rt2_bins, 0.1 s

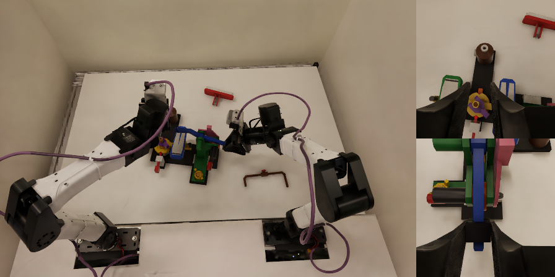R 286 -99 121, 17 89 -43, 98 -18 1, 28. L 348 119 235, 92 -4 -40, -6 -100 -3, 26. Camera -169 -24 945, 51 -1 -86, -4 -100 -1

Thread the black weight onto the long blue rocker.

0 128 128 129 128 128 128 128 128 128 128 128 128 128 172
